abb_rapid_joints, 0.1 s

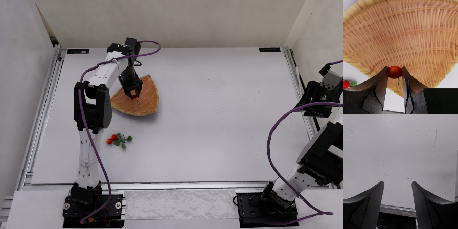R joints -38 92 82 -63 -29 -18, 297 -436 181, 49 24 -84, -15 -93 -35, 45. L joints -14 135 121 -69 -4 -39, 445 190 67, 13 5 -99, 43 -90 1, 24. Camera -183 24 963, 51 0 -86, 0 -100 -1
T_ROB_R: MoveAbsJ [-37.5,92.3,82.3,-63.2,-29.2,-18.2], vmax, fine, tool0;
T_ROB_R: g_MoveTo 45.2;
T_ROB_L: MoveAbsJ [-14.5,134.7,121.0,-69.5,-4.5,-39.2], vmax, fine, tool0;
T_ROB_L: g_MoveTo 23.5;

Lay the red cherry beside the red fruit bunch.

T_ROB_R: g_MoveTo 46.0;
T_ROB_L: MoveAbsJ [-16.9,122.3,106.2,-62.7,-2.5,-32.9], vmax, fine, tool0;
T_ROB_L: g_MoveTo 11.2;
